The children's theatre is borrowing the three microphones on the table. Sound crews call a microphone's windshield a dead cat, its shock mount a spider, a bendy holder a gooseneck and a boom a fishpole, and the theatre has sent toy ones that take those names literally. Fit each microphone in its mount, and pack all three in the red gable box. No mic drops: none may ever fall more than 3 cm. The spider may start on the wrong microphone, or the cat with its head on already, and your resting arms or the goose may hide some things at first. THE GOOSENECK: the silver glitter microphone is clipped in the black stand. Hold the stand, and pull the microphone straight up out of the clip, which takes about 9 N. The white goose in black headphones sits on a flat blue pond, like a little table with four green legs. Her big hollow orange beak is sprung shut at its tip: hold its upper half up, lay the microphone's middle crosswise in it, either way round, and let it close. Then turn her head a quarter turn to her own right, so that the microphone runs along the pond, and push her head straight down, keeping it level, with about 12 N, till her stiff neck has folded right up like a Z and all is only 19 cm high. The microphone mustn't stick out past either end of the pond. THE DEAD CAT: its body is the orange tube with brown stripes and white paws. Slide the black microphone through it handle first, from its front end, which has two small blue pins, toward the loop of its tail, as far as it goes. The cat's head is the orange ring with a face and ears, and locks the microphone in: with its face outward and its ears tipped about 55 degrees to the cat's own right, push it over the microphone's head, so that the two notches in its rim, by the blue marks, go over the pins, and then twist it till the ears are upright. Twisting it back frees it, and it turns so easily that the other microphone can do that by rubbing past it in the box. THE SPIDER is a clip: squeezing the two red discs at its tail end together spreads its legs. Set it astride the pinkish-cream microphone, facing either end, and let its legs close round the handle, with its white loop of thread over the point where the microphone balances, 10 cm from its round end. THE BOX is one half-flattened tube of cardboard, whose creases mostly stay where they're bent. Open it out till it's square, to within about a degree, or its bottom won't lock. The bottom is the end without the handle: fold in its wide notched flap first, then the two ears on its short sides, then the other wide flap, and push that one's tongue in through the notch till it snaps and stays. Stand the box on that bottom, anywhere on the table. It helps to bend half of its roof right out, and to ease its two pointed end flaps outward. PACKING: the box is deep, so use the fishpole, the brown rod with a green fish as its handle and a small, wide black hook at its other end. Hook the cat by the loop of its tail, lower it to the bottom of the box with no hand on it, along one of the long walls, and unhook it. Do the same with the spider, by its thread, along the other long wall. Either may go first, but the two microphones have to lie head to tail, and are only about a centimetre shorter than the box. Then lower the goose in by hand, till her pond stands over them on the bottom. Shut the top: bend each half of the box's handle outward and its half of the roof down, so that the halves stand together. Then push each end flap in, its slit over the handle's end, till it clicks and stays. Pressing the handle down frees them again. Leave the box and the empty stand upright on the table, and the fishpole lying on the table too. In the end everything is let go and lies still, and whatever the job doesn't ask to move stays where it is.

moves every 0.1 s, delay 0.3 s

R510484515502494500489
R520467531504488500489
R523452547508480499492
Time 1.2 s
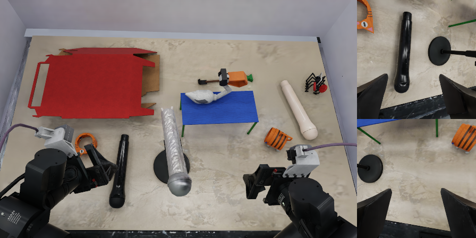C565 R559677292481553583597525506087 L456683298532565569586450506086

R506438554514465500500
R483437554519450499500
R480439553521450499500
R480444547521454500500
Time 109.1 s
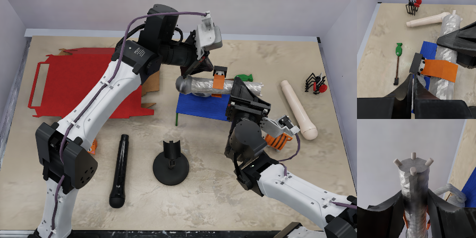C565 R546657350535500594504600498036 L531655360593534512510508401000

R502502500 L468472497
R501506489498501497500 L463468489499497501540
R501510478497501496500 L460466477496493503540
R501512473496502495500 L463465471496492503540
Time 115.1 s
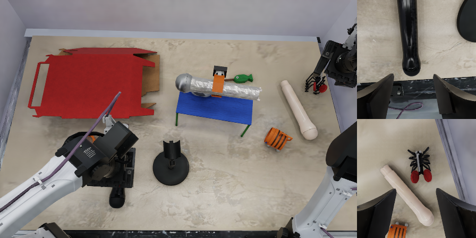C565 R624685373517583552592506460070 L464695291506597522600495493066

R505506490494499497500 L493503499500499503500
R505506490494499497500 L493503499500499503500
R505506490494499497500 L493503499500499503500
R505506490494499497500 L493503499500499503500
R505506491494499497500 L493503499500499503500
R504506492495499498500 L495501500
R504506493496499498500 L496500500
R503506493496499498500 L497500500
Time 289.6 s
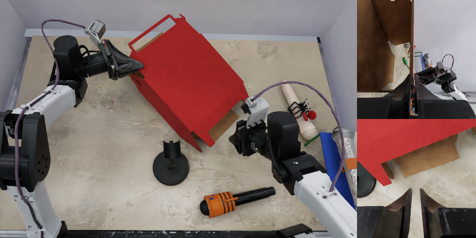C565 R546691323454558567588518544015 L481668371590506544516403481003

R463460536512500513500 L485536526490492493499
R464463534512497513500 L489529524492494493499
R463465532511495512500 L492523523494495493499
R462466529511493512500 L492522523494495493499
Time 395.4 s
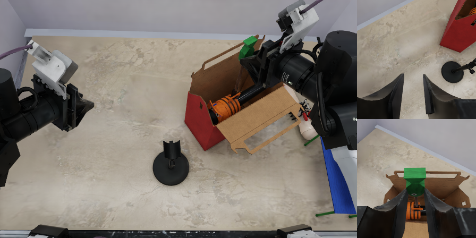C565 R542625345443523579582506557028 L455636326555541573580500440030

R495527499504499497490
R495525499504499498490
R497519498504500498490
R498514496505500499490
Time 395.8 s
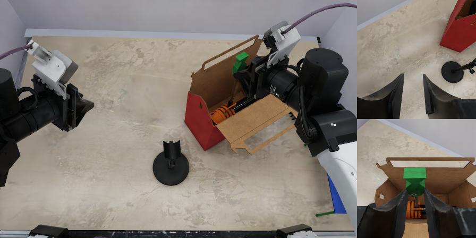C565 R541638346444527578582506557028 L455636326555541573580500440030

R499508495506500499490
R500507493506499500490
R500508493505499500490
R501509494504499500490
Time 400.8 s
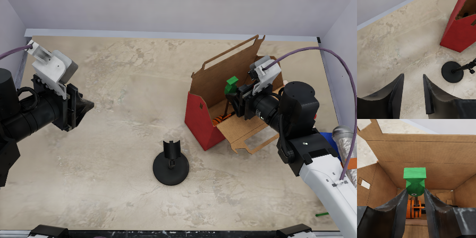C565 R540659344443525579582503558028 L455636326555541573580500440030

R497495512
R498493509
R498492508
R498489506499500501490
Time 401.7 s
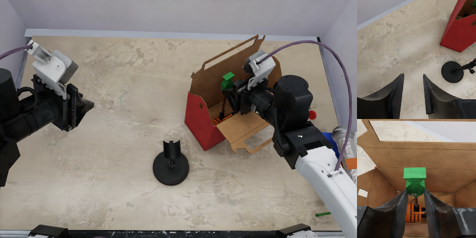C565 R538658347444527579582503557028 L455636326555541573580500440030

R501479505
R501486504
R501490504
R501490505
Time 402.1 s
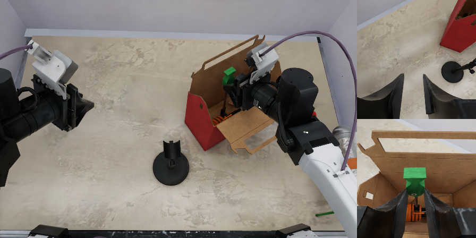C565 R538653347444527578582503557028 L455636326555541573580500440030

R501488506
R501487506503500502490
R500487506503500502490
R500487506503500502490
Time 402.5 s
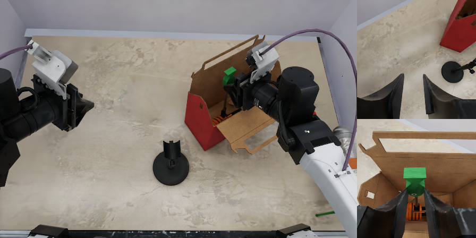C565 R538653347444528578582504557028 L455636326555541573580500440030

R500487506503500501490
R501487506503500501490
R501487506503500501490
R501487506503500502490
R500487506503500502490
R501487506503500502490
R500487506503500502490
R501487506503500502490
R500487506503500502490
R501487506503500501490
R500487506503500501490
R501487506503500501490
R500487506503500502490
R500487506503500502490
R501487506503500502490
R501487506503500502490
R501487506503500502490
R501474506502500502490
R501460505
R500439505503499503490
R500431504502499504490
R505432497500499505490
R510437491499500505490
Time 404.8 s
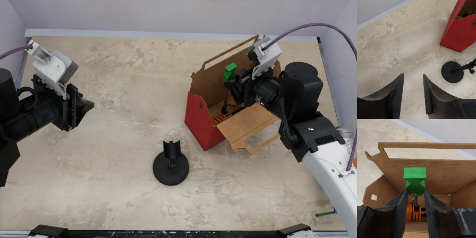C565 R538646348444526579582503557028 L455636326555541573580500440030

R521444488497503504490
R528446489496505503490
R542453496495511503490
R553461502493517502490
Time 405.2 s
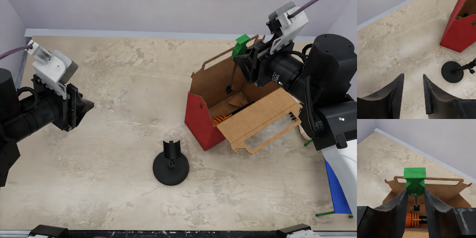C565 R539621347443518580582502558028 L455636326555541573580500440030

R554478505491520502490
R551488507490520502490
R545496506490520502490
R546498507492521502490
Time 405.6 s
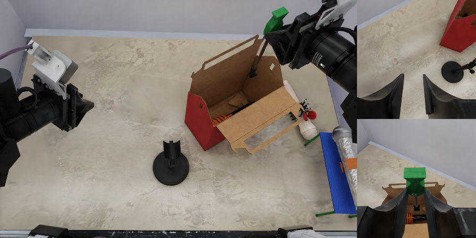C565 R552601346452514587588502548028 L455636326555541573580500440030

R549496508493524502490
R543497507495521502490
R545496507496523502490
R548498507496525502490
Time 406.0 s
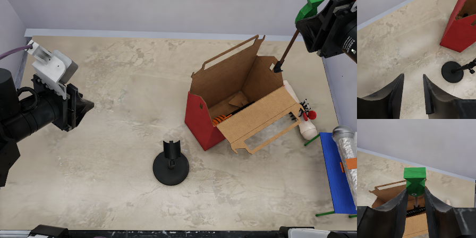C565 R565597347469518593595504531028 L455636326555541573580500440030

R539499506497520502490
R543500507497523502490
R545503507497525503490
R551503508497529502490
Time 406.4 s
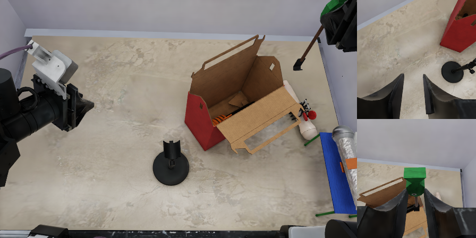C565 R576594349488521597599505512028 L455636326555541573580500440030

R554505509498531502490
R554511512498532502490
R554515514499532502490
R552517513500533502490
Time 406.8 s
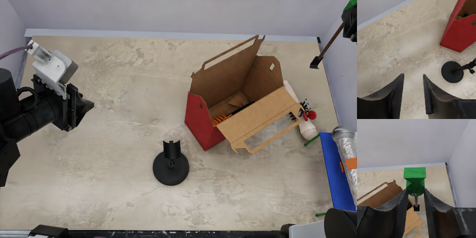C565 R587594350508523597599505491028 L455636326555541573580500440030

R550520513500533501490
R547523513501533501490
R543524513502533501490
R539528512502533501490
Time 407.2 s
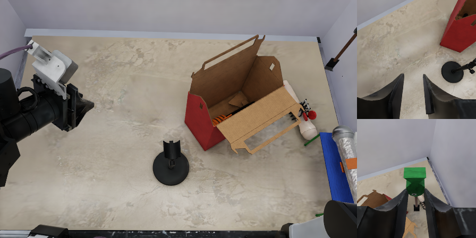C565 R599599353533526590593504464028 L455636326555541573580500440030

R536529512503533500490
R532534512503532500490
R529538511503532499490
R522526509504524499490
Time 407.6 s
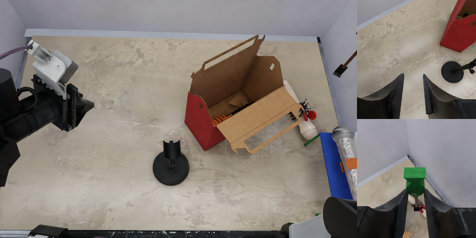C565 R611608355558529576580502439028 L455636326555541573580500440030

R520528507504524499490
R519529506505524499490
R516528505504522499490
R514538504501521499490
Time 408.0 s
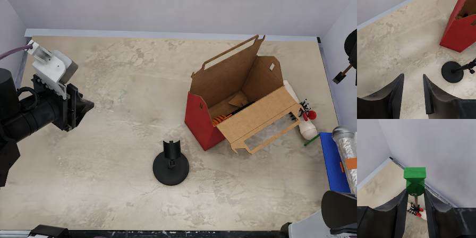C565 R617619357575530560563499422028 L455636326555541573580500440030

R511542502499520499490
R508543499499519499490
R507538499499517498490
R505534498499515498490
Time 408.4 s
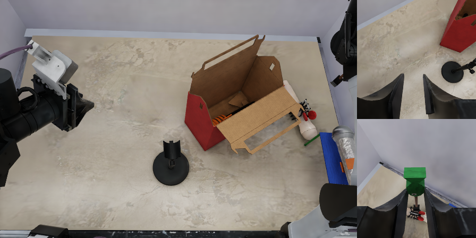C565 R621628358584529546548500412028 L455636326555541573580500440030

R504529498500513498490
R503525498500511498490
R502522497500510498490
R502520497499509498490
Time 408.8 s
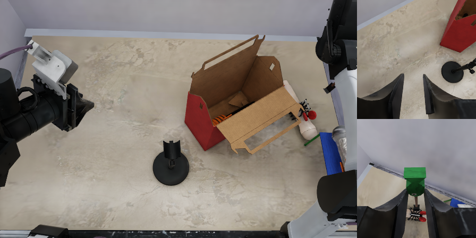C565 R622638359589529535537500407028 L455636326555541573580500440030

R502519497499508498490
R502519496498507498490
R501520496497507498490
R501519497497507498490
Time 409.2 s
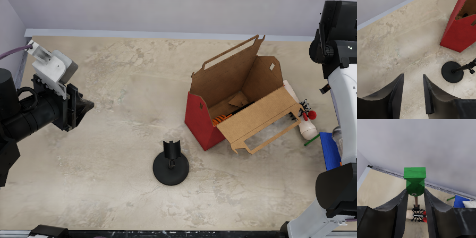C565 R622642359591529531531503405028 L455636326555541573580500440030

R501517497497506497490
R502513496496505497490
R502509495496504497490
R503506495497504497490
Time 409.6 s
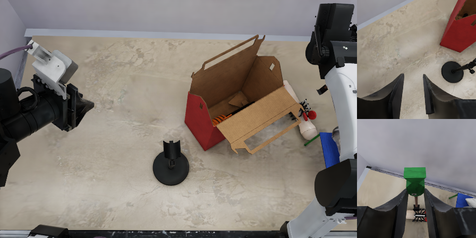C565 R622645360591529528529504404028 L455636326555541573580500440030

R503506495497504497490
R503506496497504497490
R503506495497504497490
R503506495497504497490
R503506495497504497490
R503506495497504497490
R503506495497504497490
R502507496496503497490
R501507497496502498490
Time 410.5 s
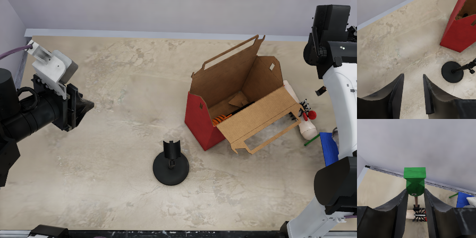C565 R622646359592529527528504404028 L455636326555541573580500440030

R500506499497501499490
R500503499
hold
hold
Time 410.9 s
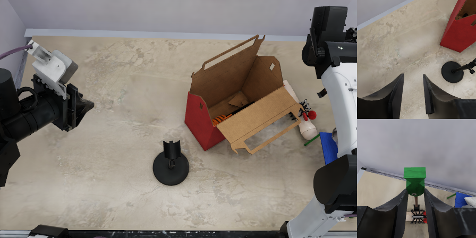C565 R622647359593527525525501403028 L455636326555541573580500440030

hold
hold
hold
hold
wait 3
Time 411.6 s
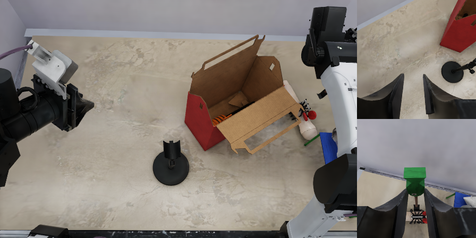C565 R622647358593527524525500403028 L455636326555541573580500440030

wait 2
R500505499
R500512498501502500490
R500515498
R500511500503501500490
R500508502504501500490
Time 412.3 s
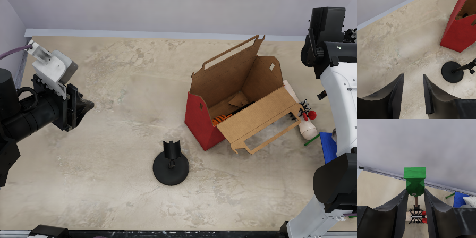C565 R622649358593528523525499403028 L455636326555541573580500440030

R500506503505501500490
R500504503506500500490
R500503503506500499490
R500502503505500499490
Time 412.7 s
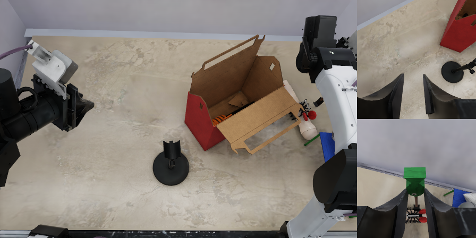C565 R622655357593529521524496403028 L455636326555541573580500440030

R500497503506500499490
R500495503506500500490
R500498502505500500490
R500496501504500500490
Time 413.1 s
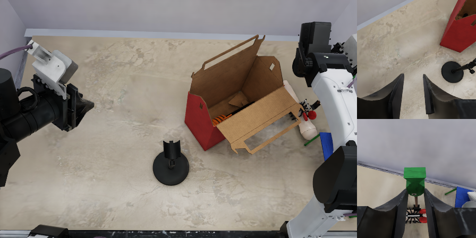C565 R622660357593529521523496403028 L455636326555541573580500440030

R500494502505500500490
R500492502505500500490
R500492502505500500490
R500492501504500500490
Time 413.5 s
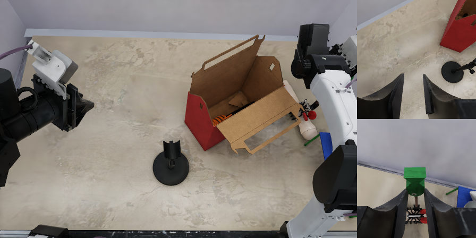C565 R622661357593529521523496403028 L455636326555541573580500440030

R500492501504500500490
R500492501504500500490
R500492501504500500490
R500492501504500500490
R500492501504500500490
R500493501504500500490
R500493500503499500490
R500494499
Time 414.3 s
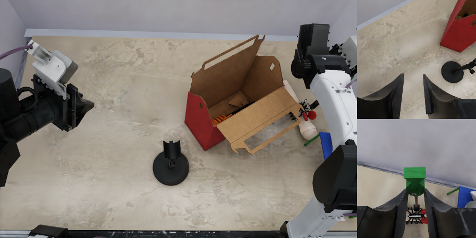C565 R622661357594528521523497403028 L455636326555541573580500440030

R500494498
R500494499
R500494499
R500495498
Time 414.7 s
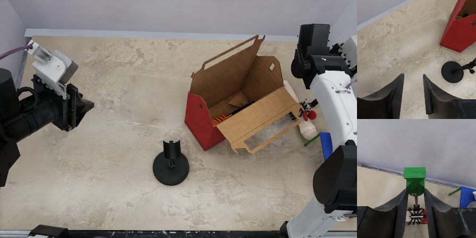C565 R622661358594528522523499403028 L455636326555541573580500440030

R500495498
R500495498
R500495498
R500495498
R500496498
R500497499
hold
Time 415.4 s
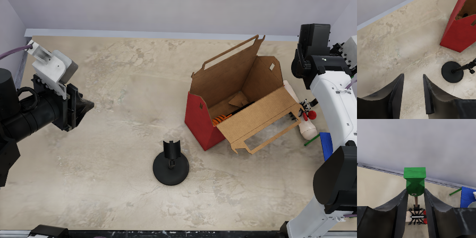C565 R622660358594527522523500403028 L455636326555541573580500440030

hold
R500502500
R499503500
R498505500
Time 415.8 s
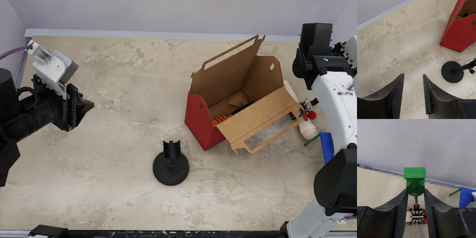C565 R622659358594527523523501403028 L455636326555541573580500440030

R497506500
R497505500
R498504500
R499502500
R499502500
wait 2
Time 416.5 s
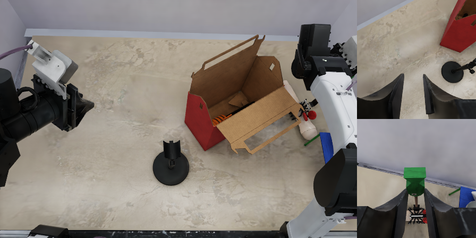C565 R621660357593527523524500403028 L455636326555541573580500440030

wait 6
R497502499
R494501498
R491501497
R490501496
R491500495
R493499495
R496497495
R496496495501503499490
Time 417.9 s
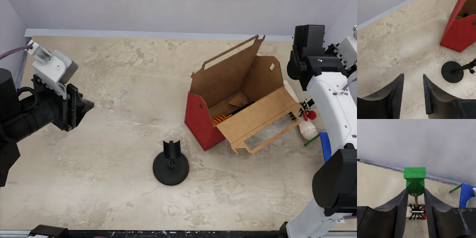C565 R618661358593528524526500403028 L455636326555541573580500440030

R496495496501503498490
R497494497501503498490
R499494498501502498490
R501494499
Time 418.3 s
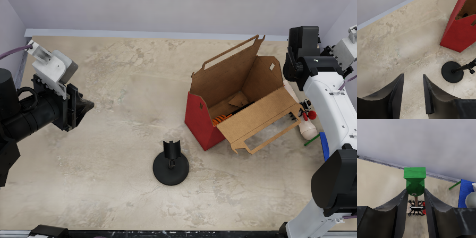C565 R616662356593529524526499403028 L455636326555541573580500440030

R502495500
R502495500
R502495500
R502495500
